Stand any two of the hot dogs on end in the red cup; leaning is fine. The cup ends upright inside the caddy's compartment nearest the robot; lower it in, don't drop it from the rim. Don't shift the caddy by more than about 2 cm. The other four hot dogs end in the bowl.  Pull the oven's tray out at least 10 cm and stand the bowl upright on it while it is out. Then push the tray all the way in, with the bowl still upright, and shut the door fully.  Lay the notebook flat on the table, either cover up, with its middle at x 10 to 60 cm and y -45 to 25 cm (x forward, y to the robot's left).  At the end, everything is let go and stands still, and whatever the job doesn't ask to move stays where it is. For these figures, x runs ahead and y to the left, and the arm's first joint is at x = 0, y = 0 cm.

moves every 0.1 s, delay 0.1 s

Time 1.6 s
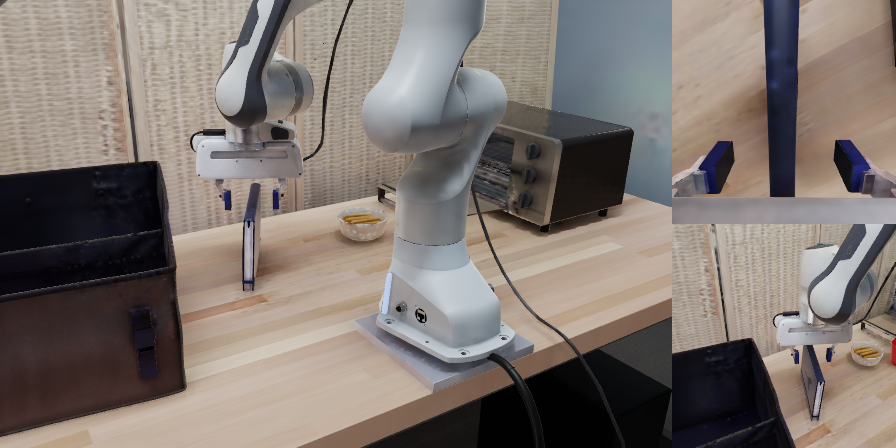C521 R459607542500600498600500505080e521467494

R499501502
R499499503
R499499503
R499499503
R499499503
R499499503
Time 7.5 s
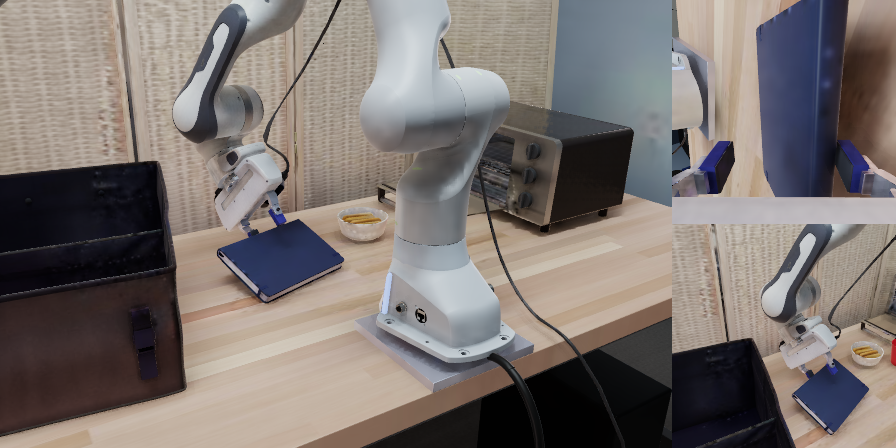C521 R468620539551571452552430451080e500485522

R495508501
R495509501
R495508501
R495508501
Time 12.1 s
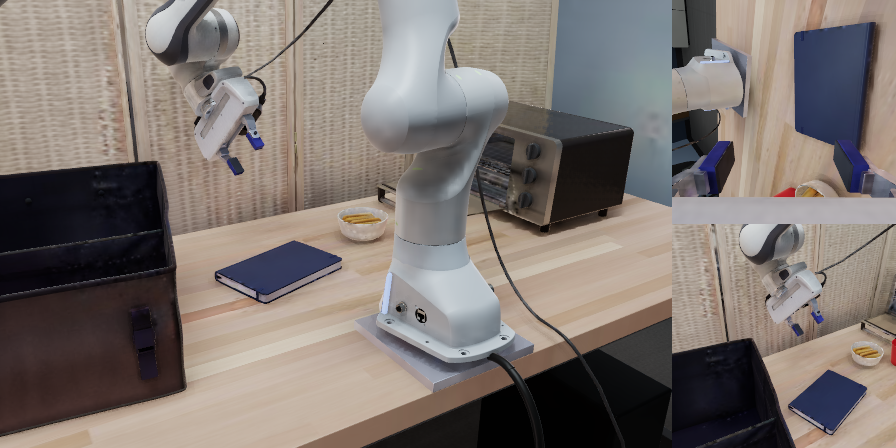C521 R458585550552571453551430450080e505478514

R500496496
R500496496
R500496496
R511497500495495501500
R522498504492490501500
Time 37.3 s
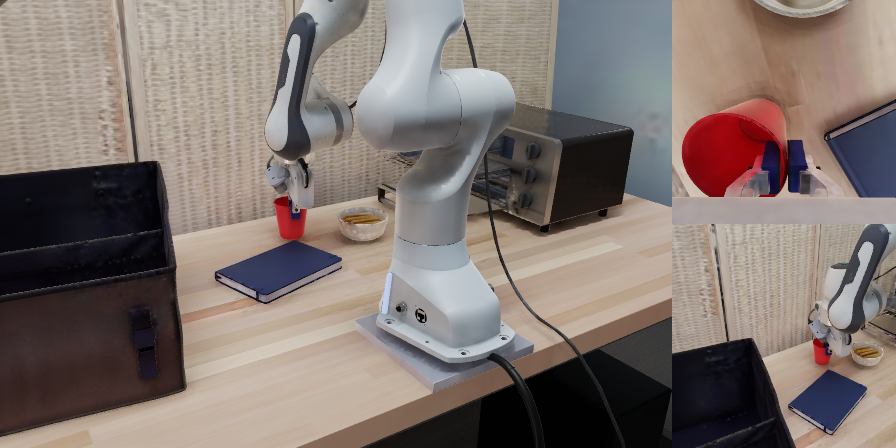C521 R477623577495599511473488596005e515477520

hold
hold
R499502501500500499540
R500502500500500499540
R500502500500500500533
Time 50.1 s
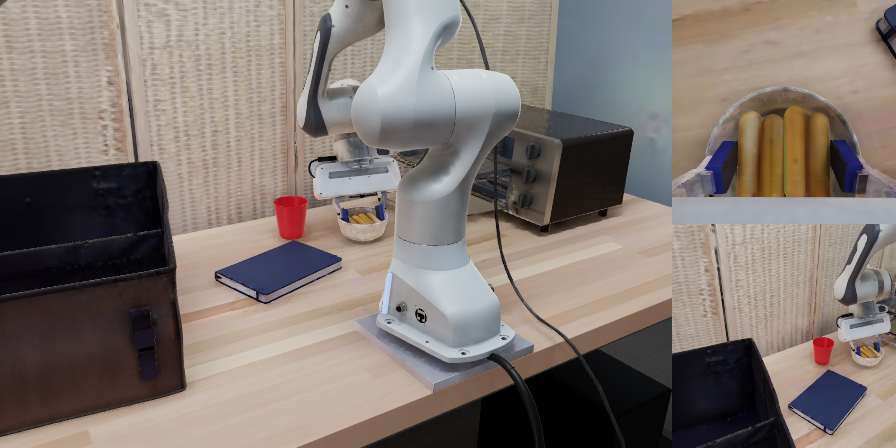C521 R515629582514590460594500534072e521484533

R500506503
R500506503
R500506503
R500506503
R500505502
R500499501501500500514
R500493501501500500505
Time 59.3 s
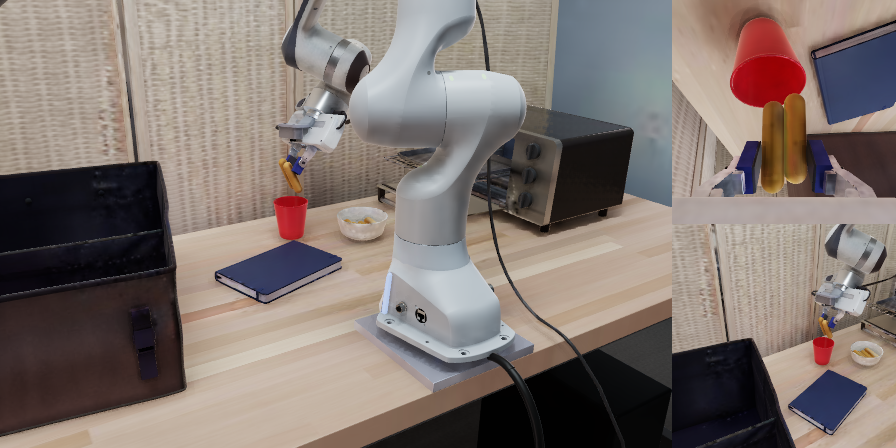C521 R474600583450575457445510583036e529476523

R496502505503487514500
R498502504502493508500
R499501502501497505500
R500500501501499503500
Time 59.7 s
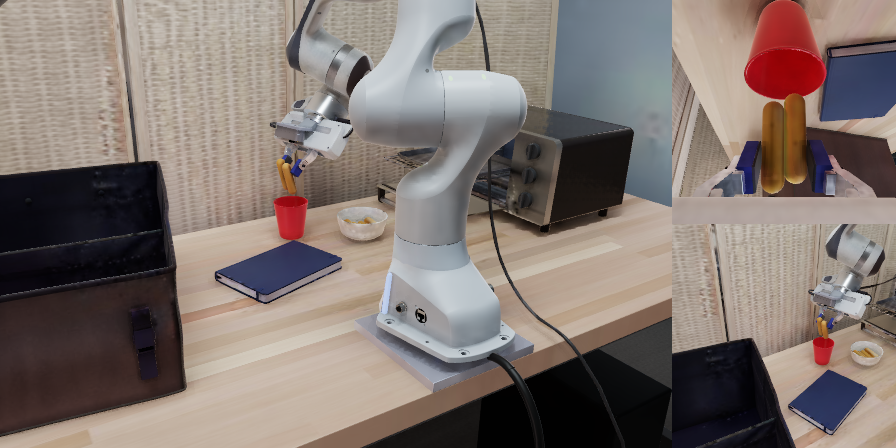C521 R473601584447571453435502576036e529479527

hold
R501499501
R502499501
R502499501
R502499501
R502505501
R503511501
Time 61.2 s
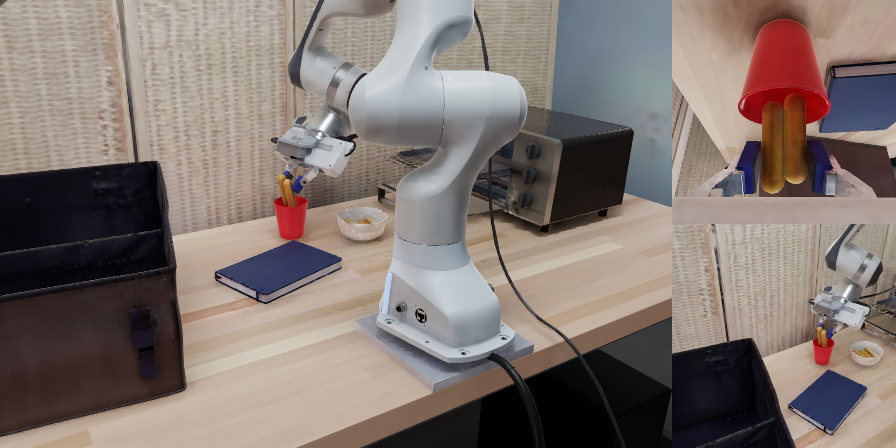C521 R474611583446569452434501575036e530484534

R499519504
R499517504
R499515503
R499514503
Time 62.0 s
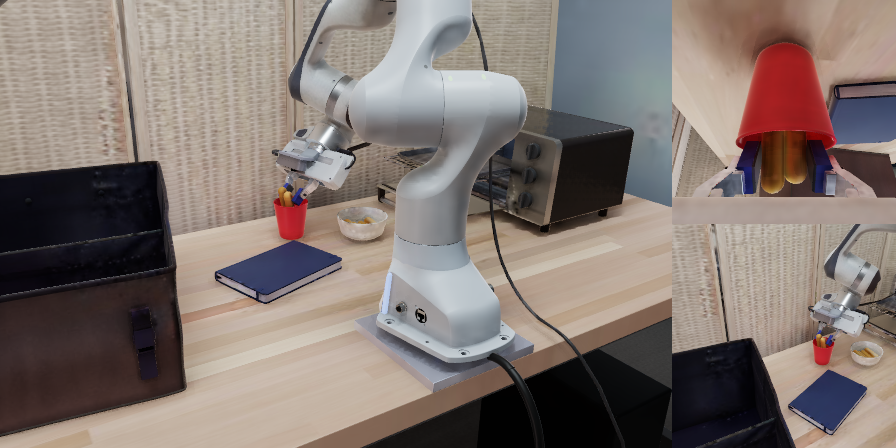C521 R474617584446569452434501575036e530487538

R499504501
R499503500
R499502499
hold
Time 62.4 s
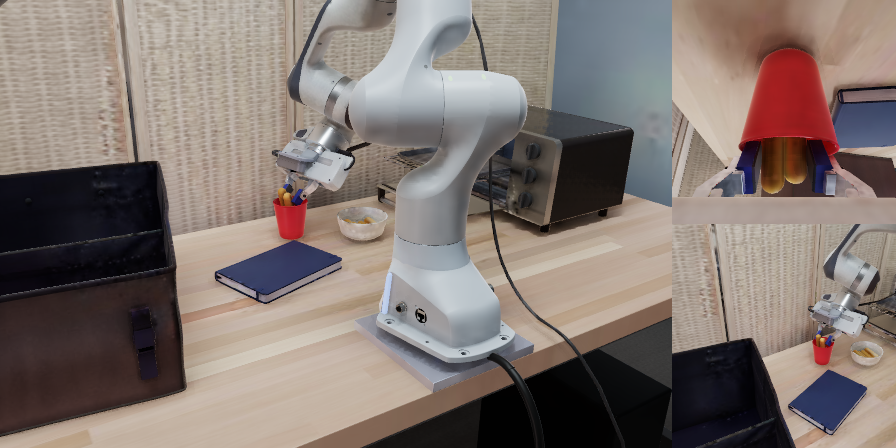C521 R473617585446570453435500576036e530487538

hold
hold
R500501499500500499514
R500501498500500499506
hold
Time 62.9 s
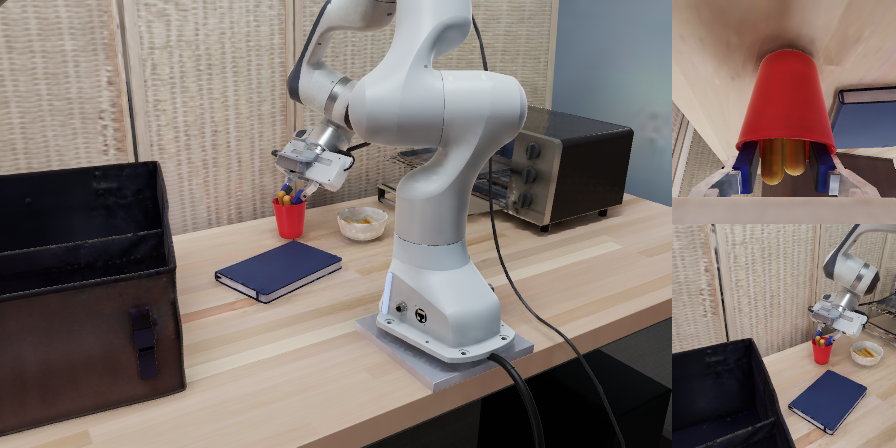C521 R473618585446570453435500576042e530487538

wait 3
R502493499
R503486500
R504478501500502498500
R505470503500504496500
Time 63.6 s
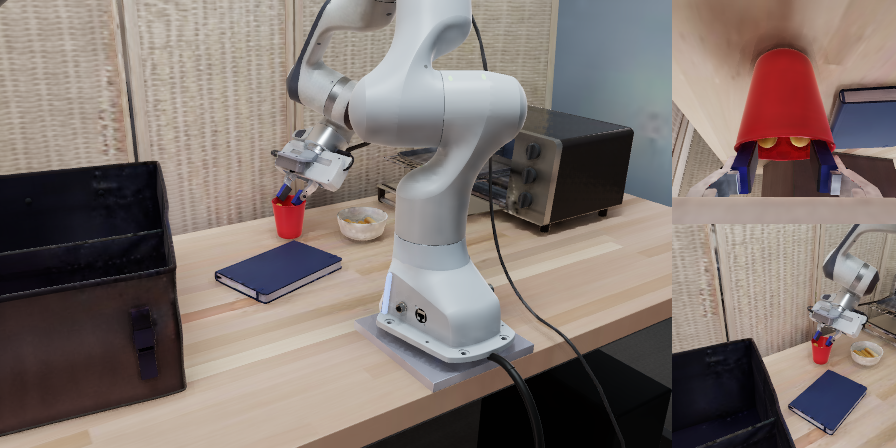C521 R473617585446570453435500576042e529487537

R506472505500512489500
R507476505500519482500
R508484504501525477500
R509490500502527474500
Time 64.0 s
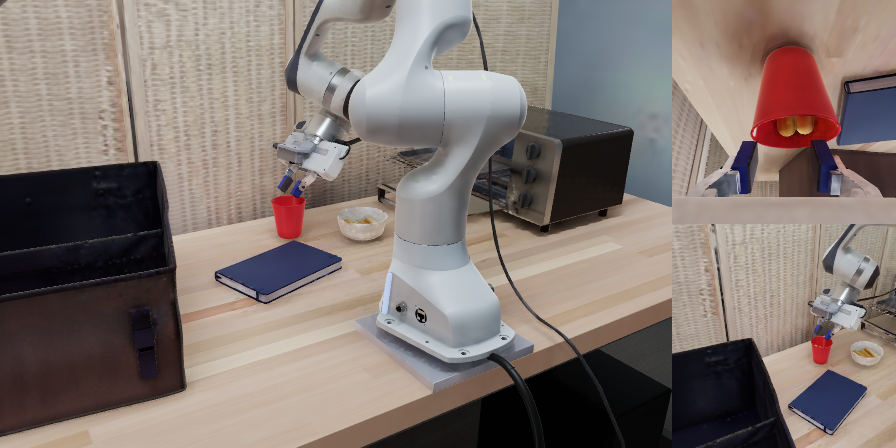C521 R473613589448576462448507585042e528484534

R509492497502528473500
R511493497502529473500
R513493498501528473500
R514492500501528472500
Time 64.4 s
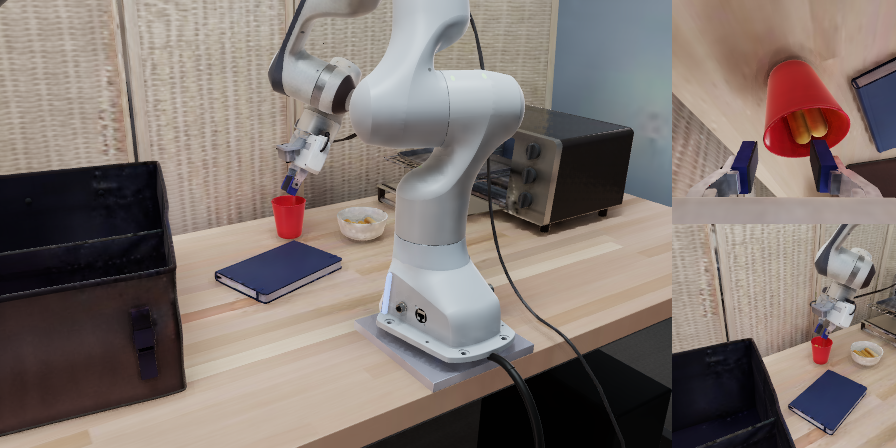C521 R473614591458587475475515596042e524481529

R514492501502528473500
R514492502502528473500
R513493501502527474500
R513493501502527475500
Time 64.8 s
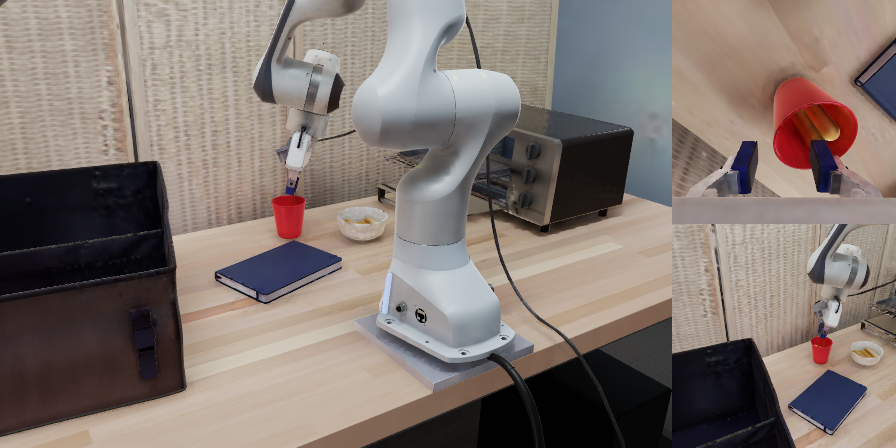C521 R475615593480597486512517598042e518479525

R511492500502520481500
R510491501502514487500
R509491501502507492500
R509490502501504495500
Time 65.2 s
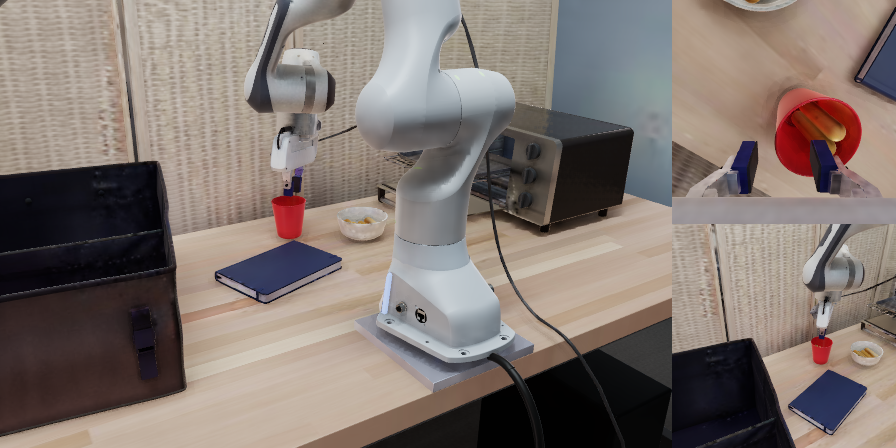C521 R475616593493599489531513594042e514479523

R509490502501502496500
R508490501501501497500
R507490501501500497500
R506490501
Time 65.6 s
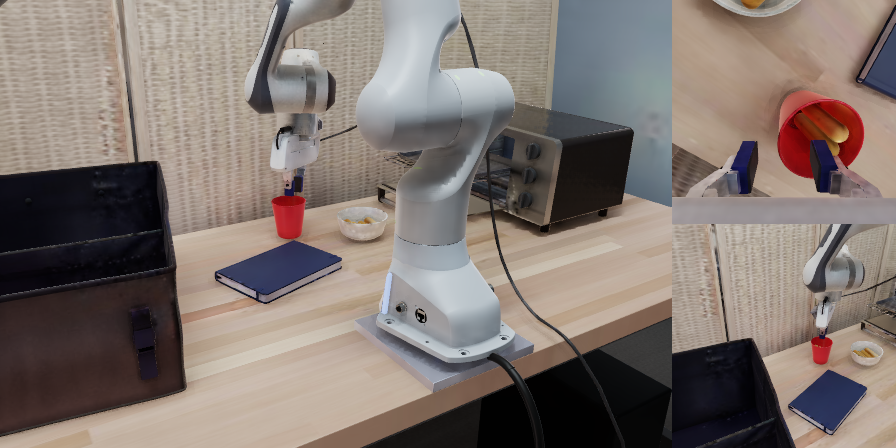C521 R476616594493599489533512594042e514479523

R506490500
R506490500
R506490500
R506490500
R506490500
R505491500
R504493498
R504496496
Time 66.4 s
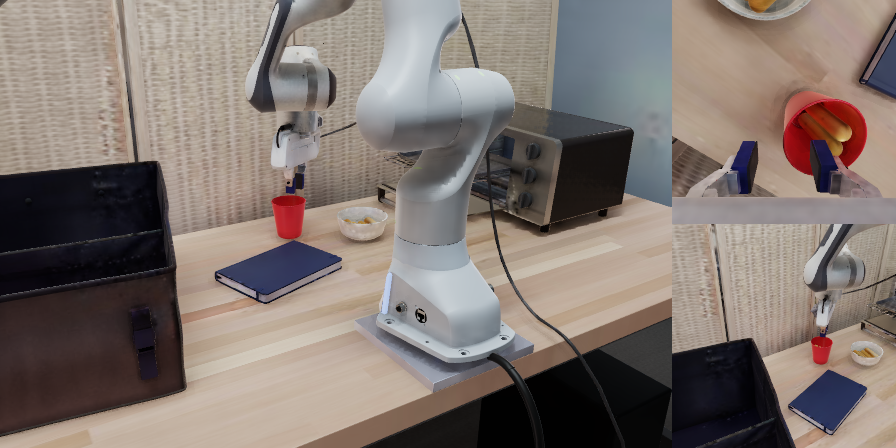C521 R477614595495599491533510594042e514479523

R504498495
R504499494
R503499494
R503499494
R503499494
R503499494
R503499494
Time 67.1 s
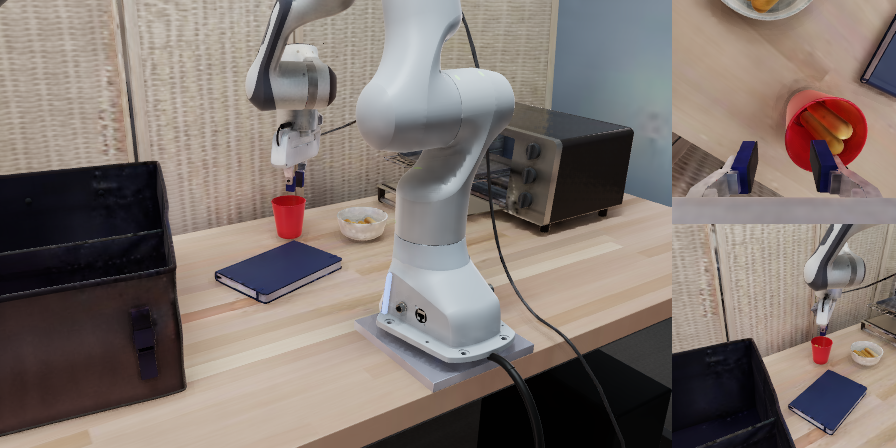C521 R477614595495600491533510594042e514478522

R503499495
R503499496
R502500497
R501500498
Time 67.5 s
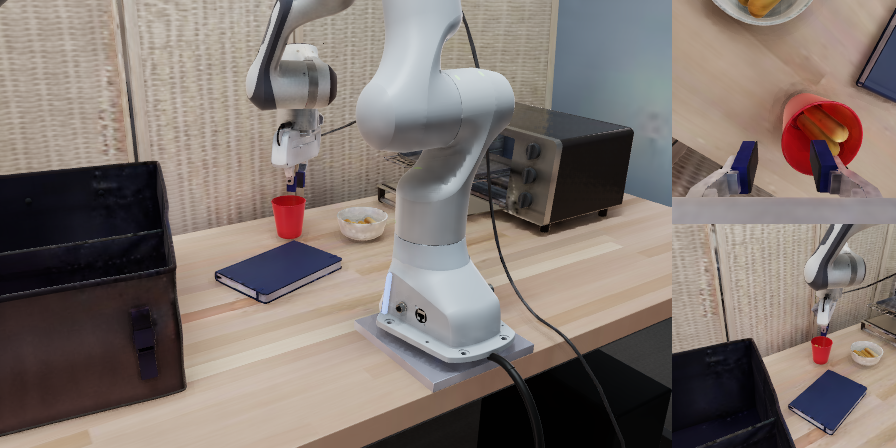C521 R478613594496599490533511594042e515478522

hold
hold
hold
R499503500500500500481
R499506501500500500481
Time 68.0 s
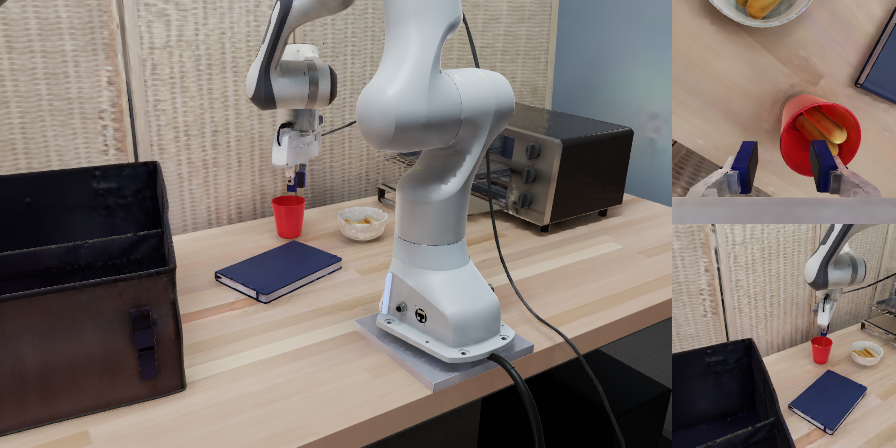C521 R478613594496599490533511594033e515478522

R498508501500500500490
R497511502
R496514503
R495518504
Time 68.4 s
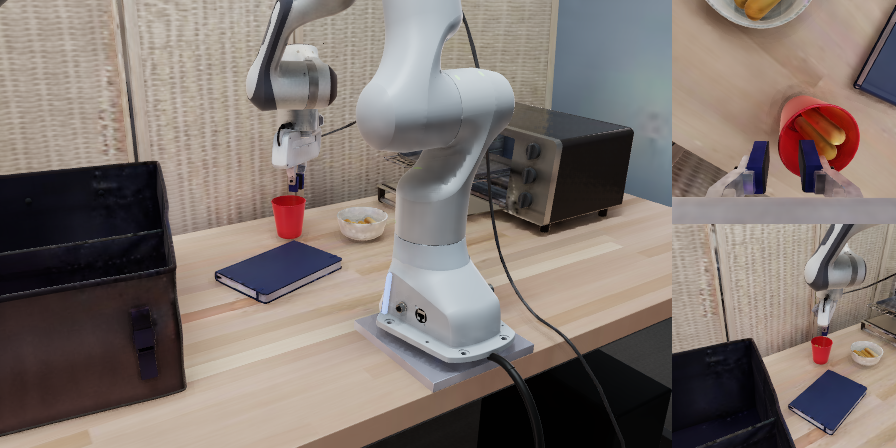C521 R478614593496599490533511594023e515478522

R496522505
R496525506
R495526507
R495525508
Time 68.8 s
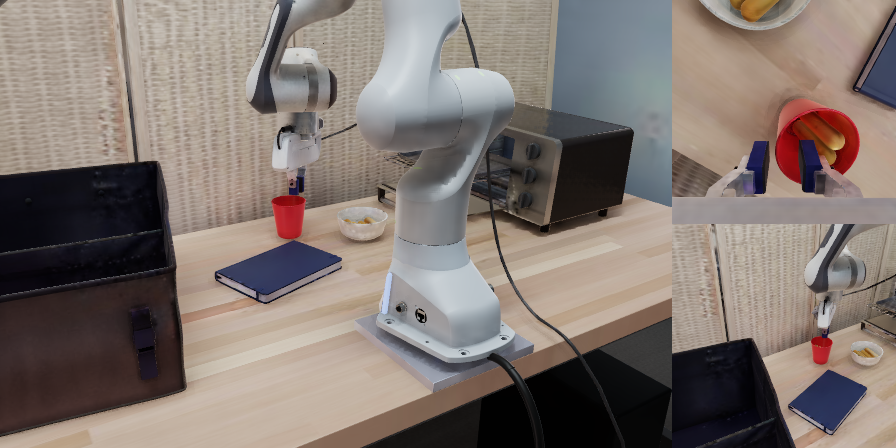C521 R478616592497599489533511594023e514479523

R494521508
R493517508
R493514509
R493512509
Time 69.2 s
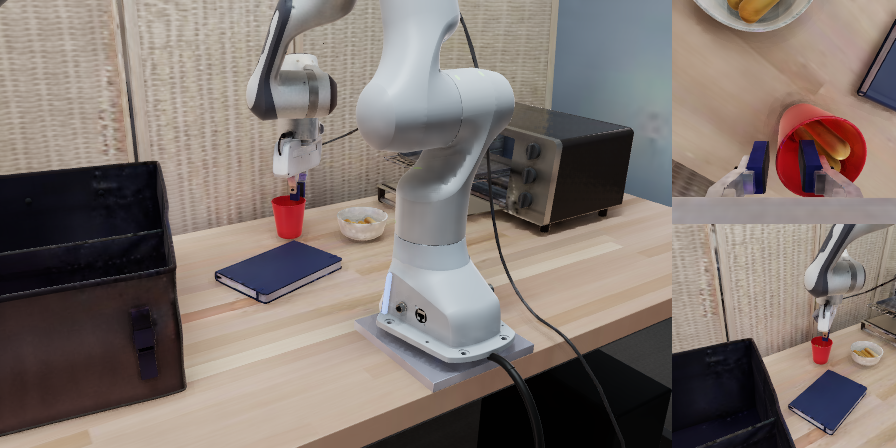C521 R478619592497599489533511594023e513480524

R493511508
R494510508
R494508508
R494508508
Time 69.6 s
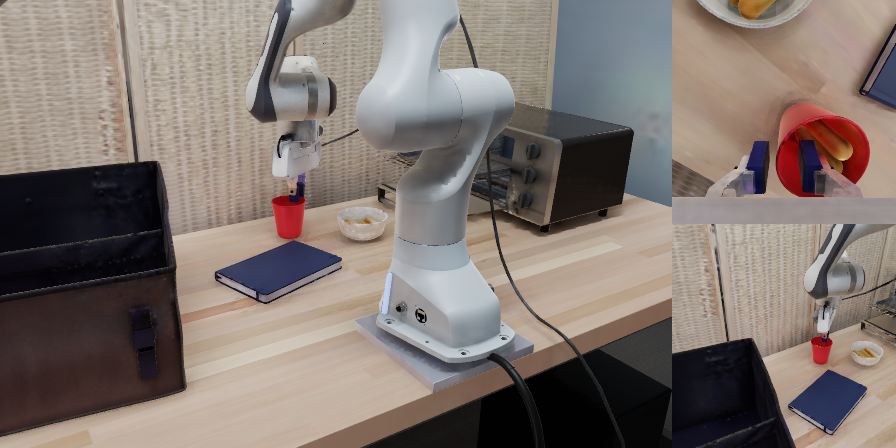C521 R478619592497599490533511594023e513481525

R495508508
R495508508
R495508508
R495508508
R495508508
R495508507
R496507506
R497504504
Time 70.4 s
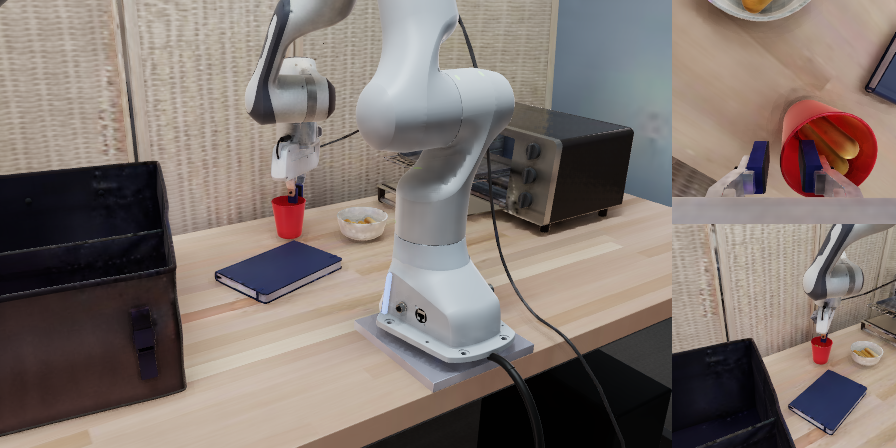C521 R477621594497599490532510594023e512482526

R499501502
hold
R501497500
R501497500
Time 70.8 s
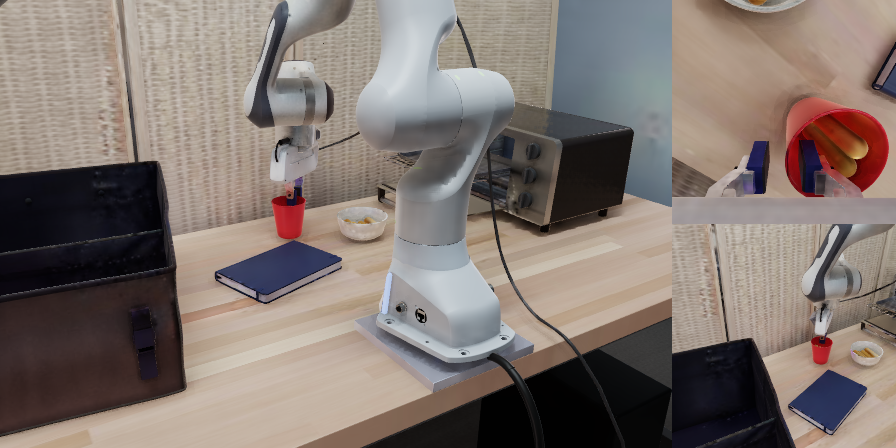C521 R476622594497599490532510594023e511483527

R501497499
R501497499
R501497499
R500497499
R500497499
R501497499500500501477
R501497499500500501477
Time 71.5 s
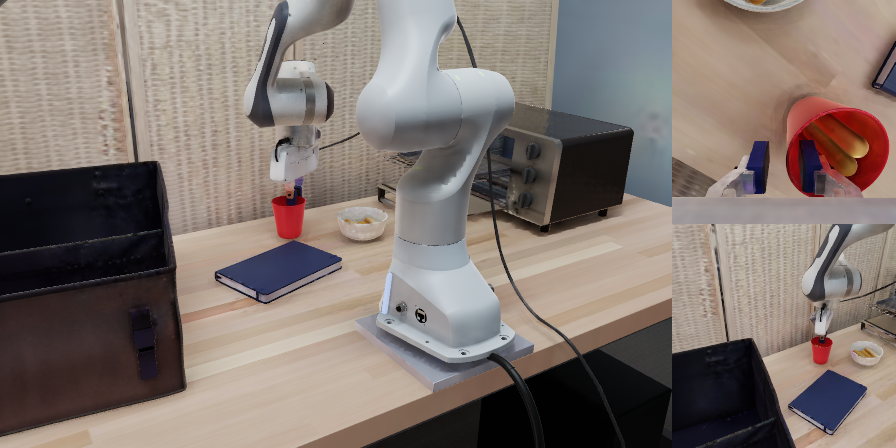C521 R476622595497599490533510594016e511483527

R501497499500500501491
R501498499
R501498499
R501498499
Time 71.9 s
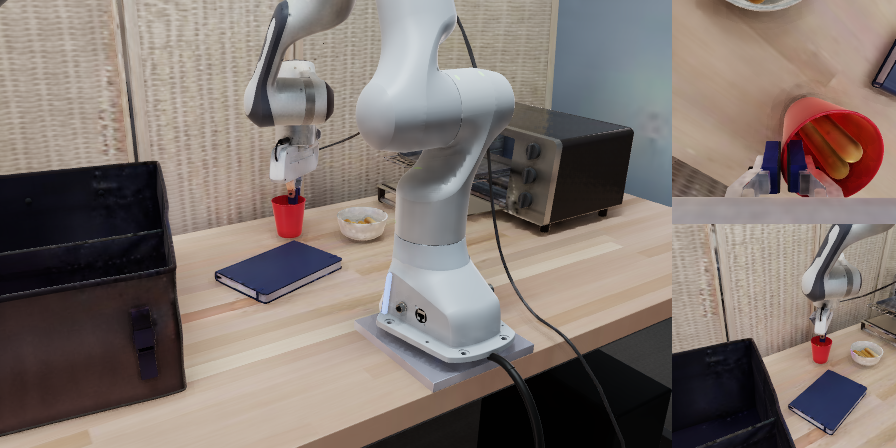C521 R476622595496599490533510594005e512482527

R501488499
R501478499
R501467497
R501457495
R498448482499494500496
R495443471499490499496
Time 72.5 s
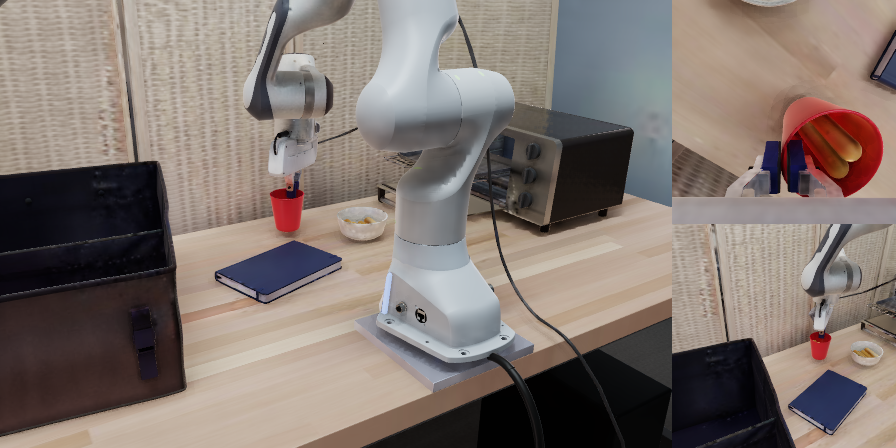C521 R475616596495599491533510594005e513480523

R489441455499483499497
R486441441499477498497
R485441431500474498497
R485442428501473497497
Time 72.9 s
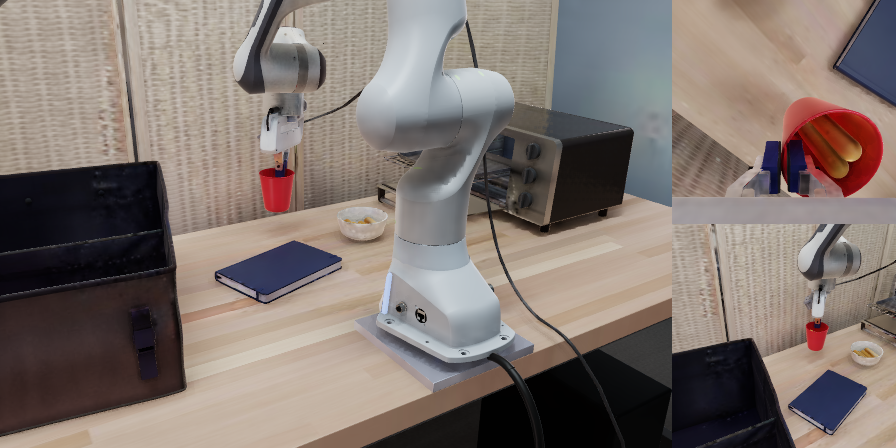C521 R468603588495599489519512597005e517474515

R487442428501472497497
R489443430501472497497
R491444433502472497497
R492445435502473497497
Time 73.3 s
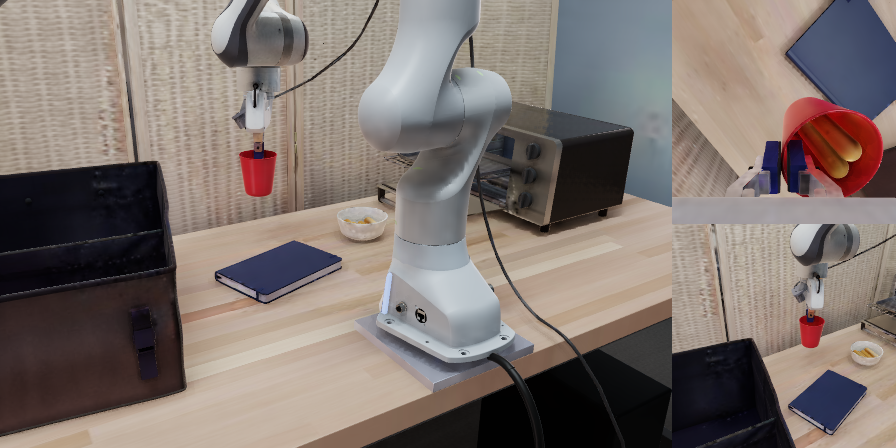C521 R459588570498599488493512599004e522468499

R492446436502473497497
R492447437502473498497
R491448438503472498497
R491448438503473498497
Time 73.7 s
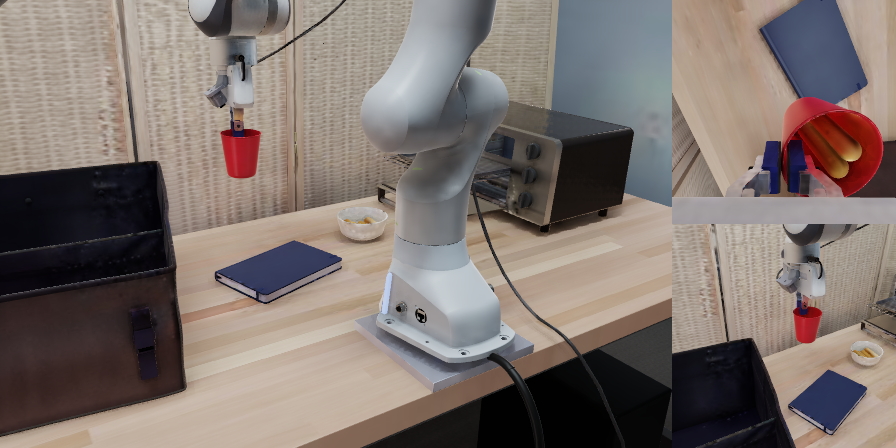C521 R450571550501599488464512593004e530465485

R490451437502473498497
R488452437502473498497
R485457436501473499497
R481461435501474499497
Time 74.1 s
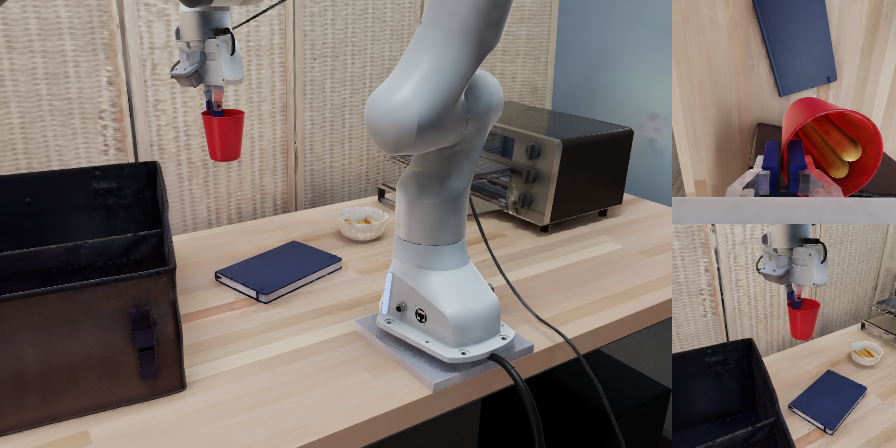C521 R443559532505599491441510580004e536465477

R479470433500475499497
R477476431500476499497
R477483431499476499497
R476488431499477499497
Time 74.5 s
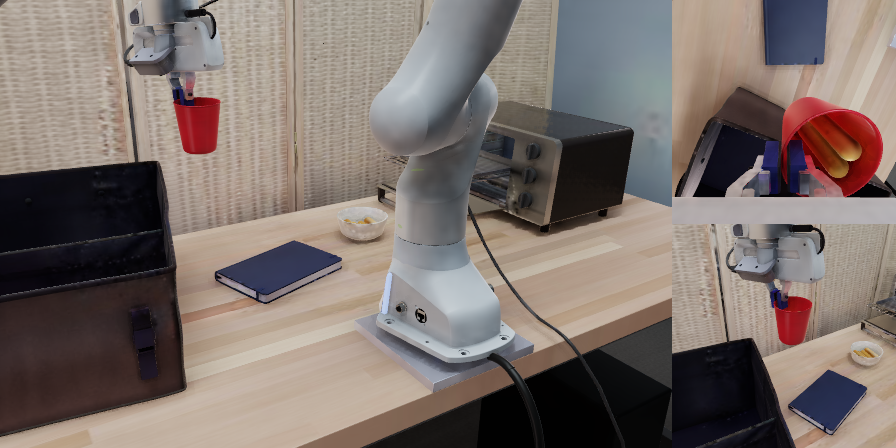C521 R434553512507600494423509563004e538465473

R476491431499478499497
R474494432499478498497
R471496432498478498497
R468498433498478497497
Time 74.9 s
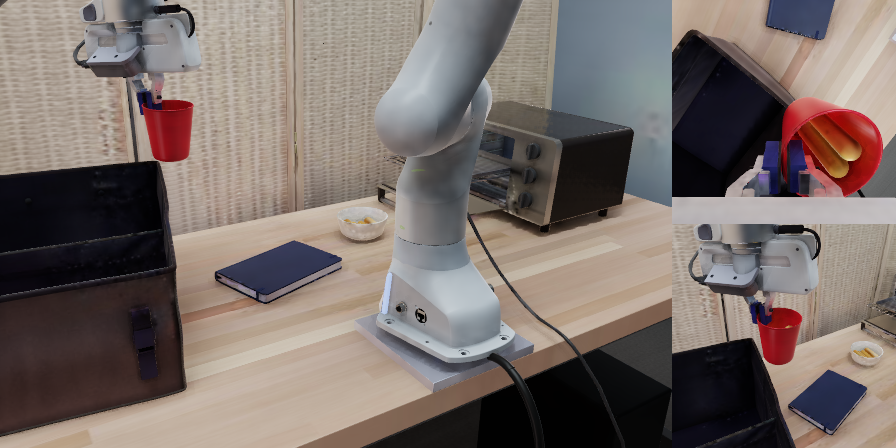C521 R426551490507600497411507545004e536465472

R466499434498478497497
R465499434498477497497
R465503436499475497497
R465506439500473497497
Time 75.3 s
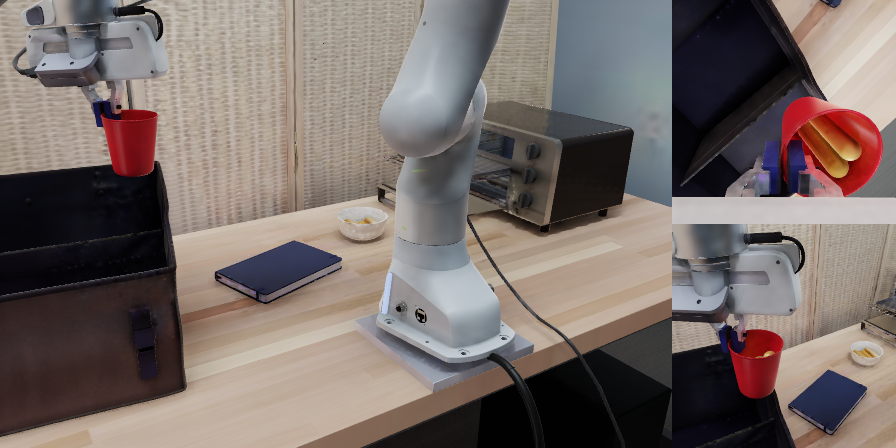C521 R418551471507600496404508527004e530465474

R467514447502470497497
R469520454502468497497
R472527462502467498497
R474531467502467499497
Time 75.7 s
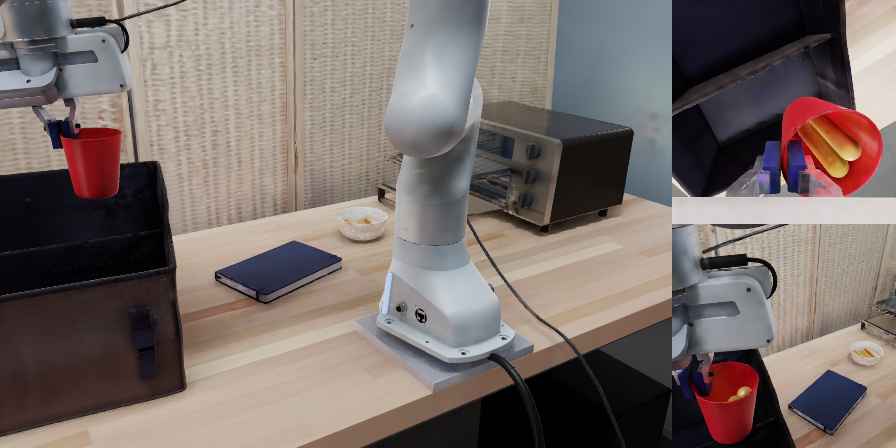C521 R409556452510599498401510494004e517467477

R477537472502469499497
R480541475502471500497
R485544483503479500497
R489546490503485500497
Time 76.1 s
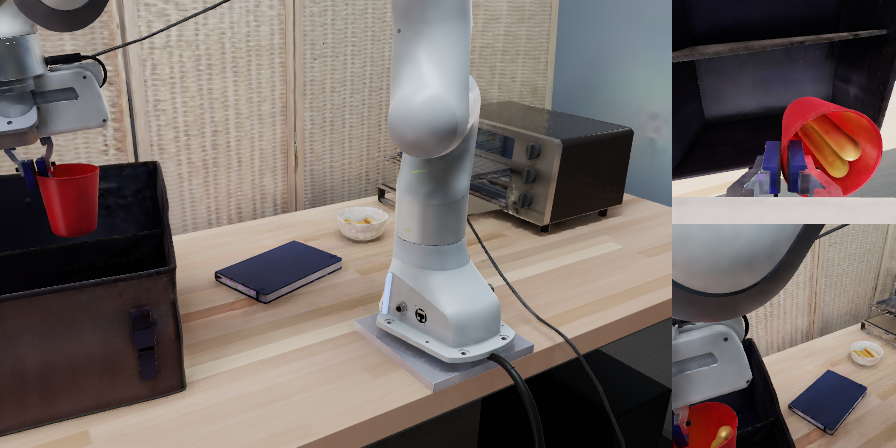C521 R405566444510599500405510469004e507470480

R492548497503491500497
R495549501503494500497
R498553503503496500497
R500557504504498501497
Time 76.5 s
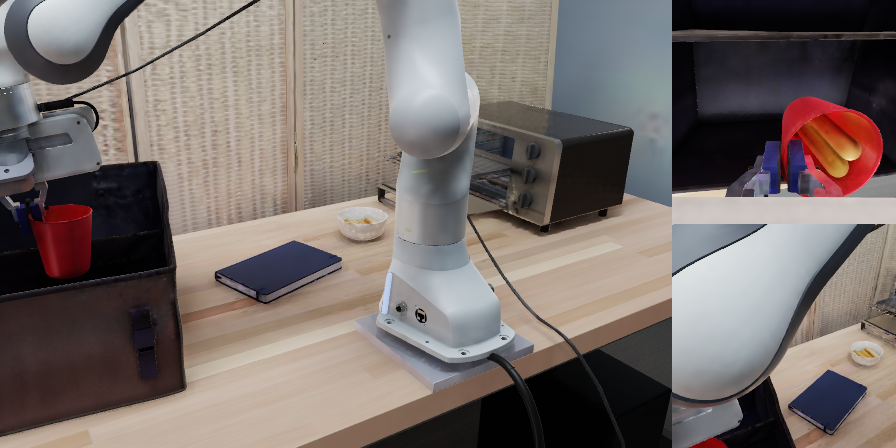C521 R402581441511599500409510460004e496475482

R502560504504499501497
R502561503504499501497
R503561502504499501497
R502561502504499501497
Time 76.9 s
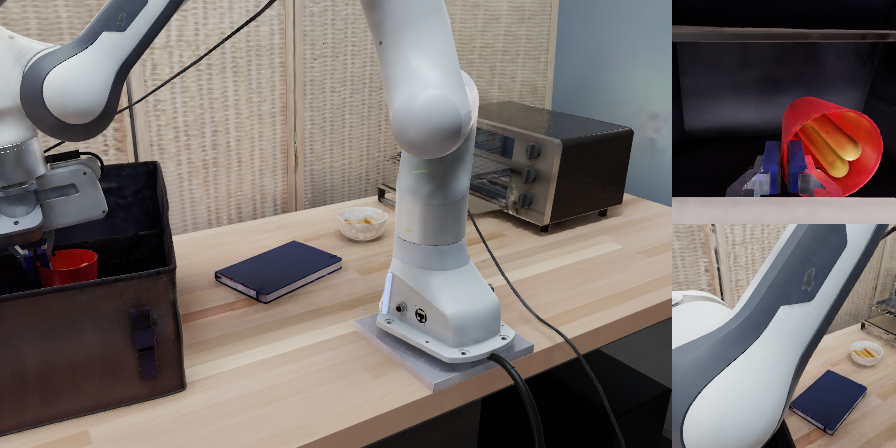C521 R402599442511599500409510460004e488481484

R502552502504499501497
R502542502504499501497
R502530502504499501497
R501520503504499502497
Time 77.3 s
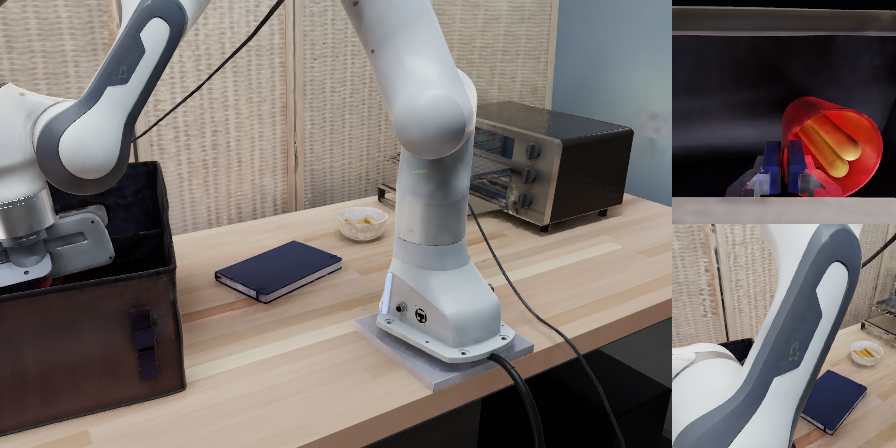C521 R402612442512599500409511460004e481486485

R500515503504499502497
R499513503505499502497
R500513502505499502497
R500513502505499501497
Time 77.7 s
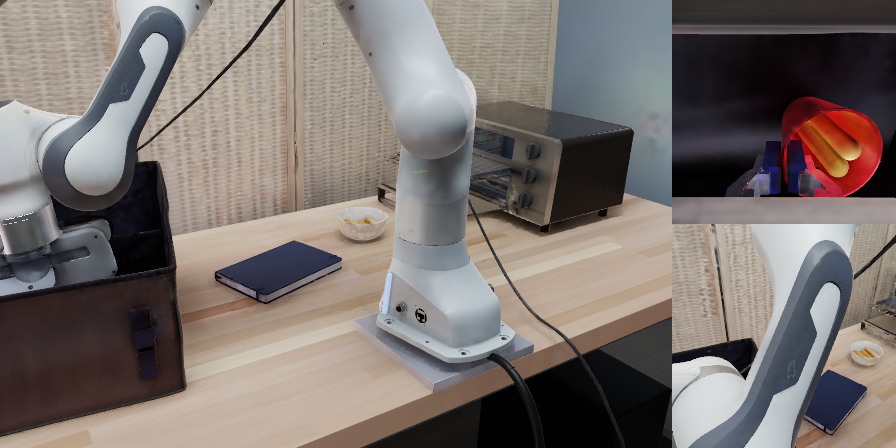C521 R402617442511599500409510460004e479489485

R500510501504499501497
R499507502504499501497
R498504502504499502497
R498505502504498502497
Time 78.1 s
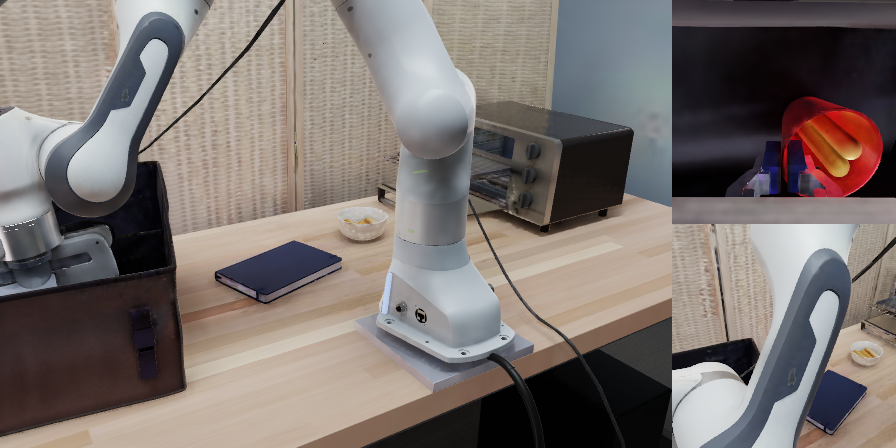C521 R403618442511599500409511461004e478489485

R499505502504498502497
R499505502504498502497
R499505502504499501497
R499505502504499501497
R499505502504499501525
R499505502504499501525
R499505502504499501517
R499504501503499501500
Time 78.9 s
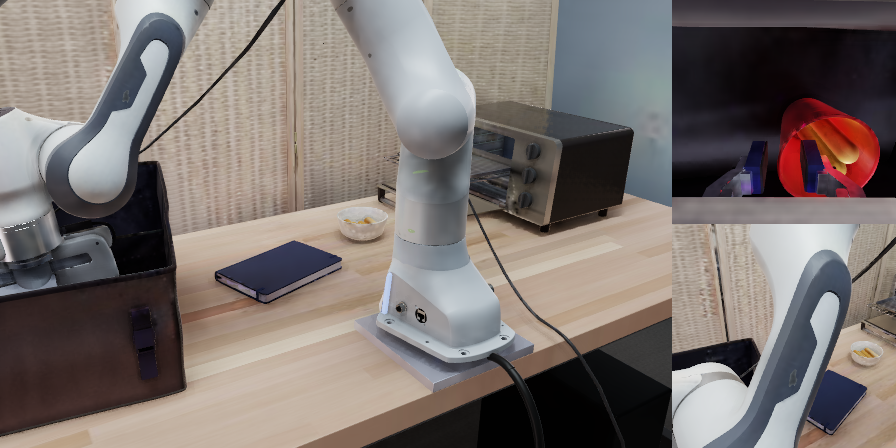C521 R403619442511599502409511460028e478489484

R499502500
hold
R499499502
R499490502
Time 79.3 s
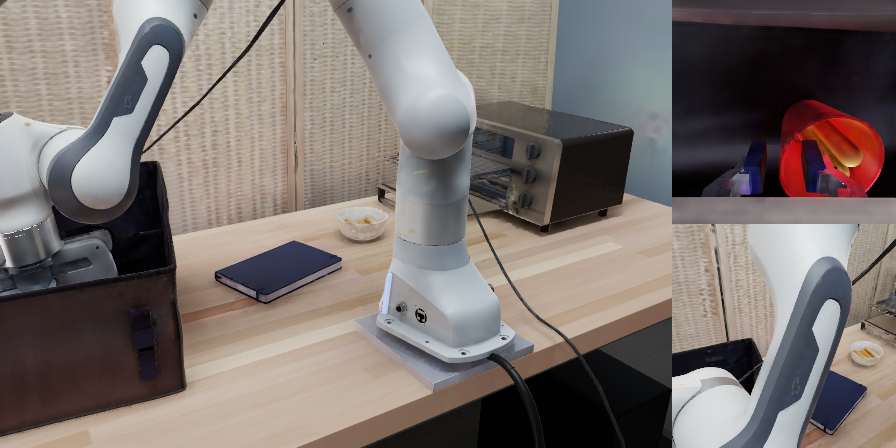C521 R403620442511599503409511460028e477490484

R499481502
R500471502
R503463502
R506444503
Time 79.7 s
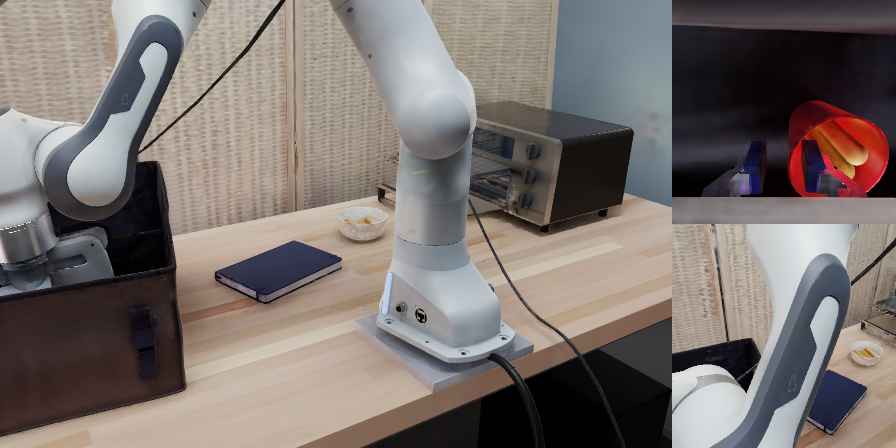C521 R400617441509600503409509460028e479488484

R509429504
R511416506
R513409507
R523413520500505498500
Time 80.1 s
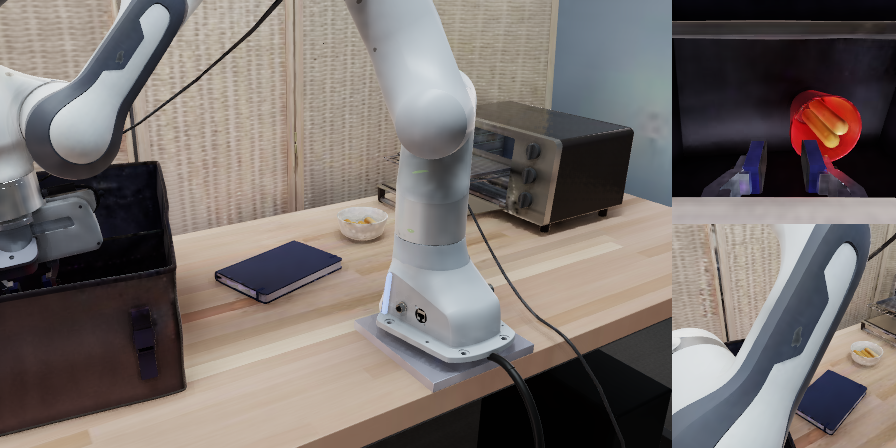C521 R399598441509600504408509461028e487482483

R532420531499511497500
R544434548499519496500
R555446560499524496500
R563459568499526496500
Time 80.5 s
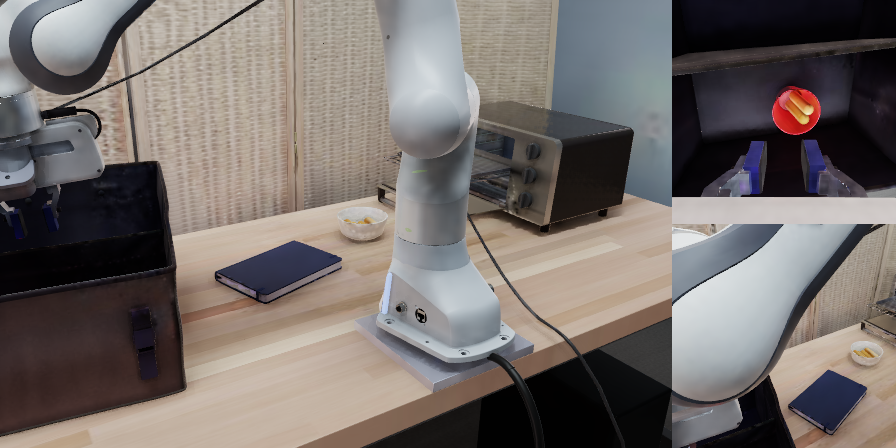C521 R403577450511599501403511477028e502473482

R568466571499526497500
R570475572500524498500
R571481571499521498500
R571488570499519499500
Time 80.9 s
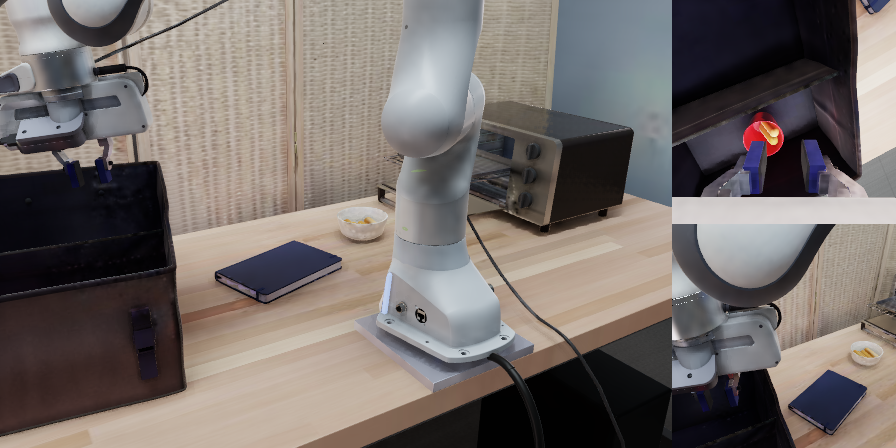C521 R415569469513599498401513500028e517467479

R571493569498517499500
R570496567498515499500
R569497566498515499500
R568497564497515500500
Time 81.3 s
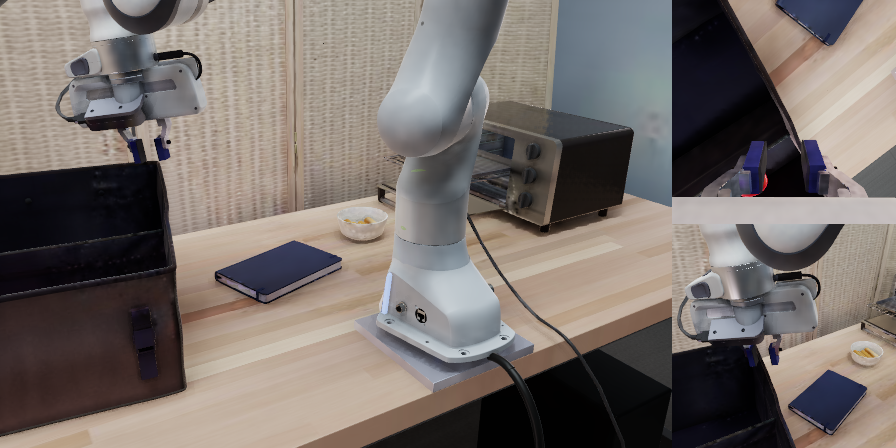C521 R433568494515599496403515520028e532465475

R567497562497514500500
R566498561497514501500
R565499561498514500500
R565505560498515500500
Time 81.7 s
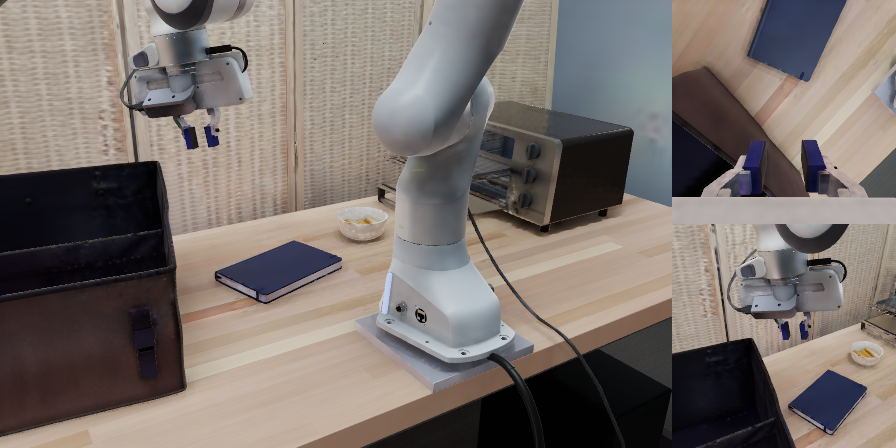C521 R446568512514599492407516534028e539465473

R564510560499515499500
R562518559499516499500
R559524558499516500500
R555531557500517500500
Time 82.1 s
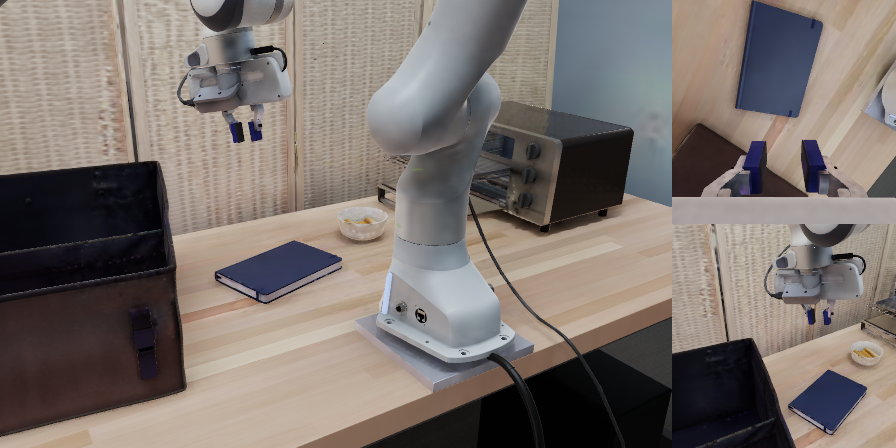C521 R464571535514598488416518552028e541465475

R552538556499517500500
R549543556498517499500
R547546557498517498500
R547547558498517498500
